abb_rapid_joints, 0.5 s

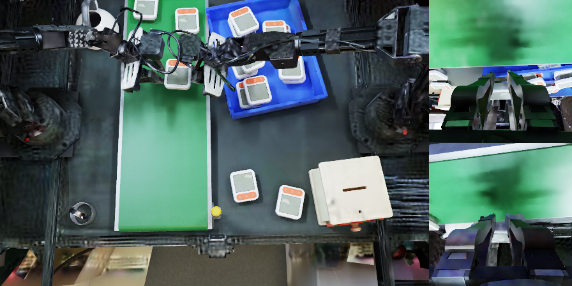R joints -11 13 11 6 26 -8, 86 52 126, 7 62 -78, -99 13 1, 11. L joints 27 -16 48 -41 31 62, 89 134 124, -8 -62 -78, 99 -10 -2, 13. Camera -304 11 989, 24 -1 -97, -2 -100 0
T_ROB_R: MoveAbsJ [-11.3,13.3,11.5,6.0,25.6,-7.5], vmax, fine, tool0;
T_ROB_R: g_MoveTo 10.7;
T_ROB_L: MoveAbsJ [27.3,-16.0,47.8,-41.0,30.6,62.2], vmax, fine, tool0;
T_ROB_L: g_MoveTo 13.3;

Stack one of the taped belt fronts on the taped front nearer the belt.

T_ROB_R: MoveAbsJ [9.2,1.9,27.1,-33.3,26.7,48.0], vmax, fine, tool0;
T_ROB_R: g_MoveTo 10.6;
T_ROB_L: MoveAbsJ [2.8,-6.6,37.2,-26.5,21.3,36.6], vmax, fine, tool0;
T_ROB_L: g_MoveTo 14.3;
